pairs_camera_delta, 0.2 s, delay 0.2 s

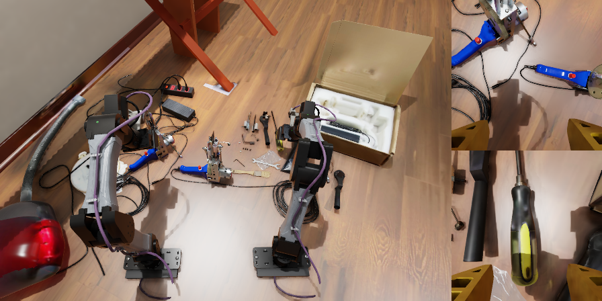R 273 -61 1121, -17 14 97, 98 14 15, 51. L -273 -23 852, 14 15 98, 98 -14 -12, 53. Camera 981, -2 -56 -83

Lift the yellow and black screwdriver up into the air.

R: position x=+5 y=-5 z=+1 rotation rx=+0.1 ry=-2.2 rz=+0.2 grip=+1 | L: grip=-1
